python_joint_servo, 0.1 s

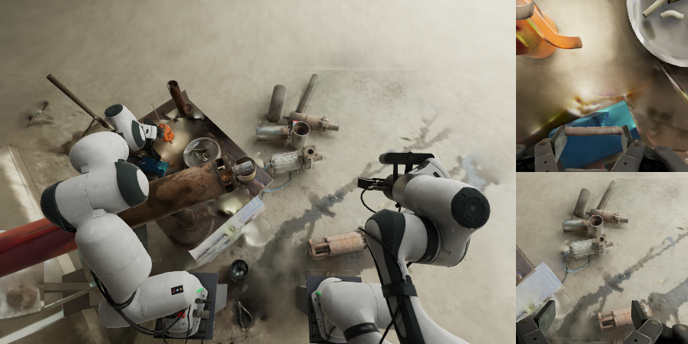R joints -2 -65 -10 -162 -6 127 -7, 351 -368 410, 50 0 -86, -1 -100 -1, 89. L joints 15 33 6 -105 -6 138 65, 606 534 80, 1 -2 -100, -65 -76 1, 68. Camera 55 -12 1121, 41 2 -91, 2 -100 -2
right.servo_j([-0.043, -1.130, -0.176, -2.825, -0.098, 2.219, -0.117])
right.gripper.move(0.089)
left.servo_j([0.268, 0.577, 0.099, -1.832, -0.097, 2.406, 1.127])
left.gripper.move(0.068)

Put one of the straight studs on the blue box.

left.servo_j([0.389, 0.626, 0.051, -1.798, -0.035, 2.419, 1.529])
left.gripper.move(0.028)
